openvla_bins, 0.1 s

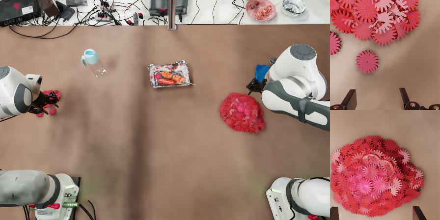R 419 -49 945, 4 35 93, 79 56 -25, 87. L -581 -6 1082, 3 36 93, 78 -59 20, 55. Camera 1070, -2 -36 -93

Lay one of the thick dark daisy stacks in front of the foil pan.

128 128 128 128 128 128 255 125 130 132 128 128 128 161
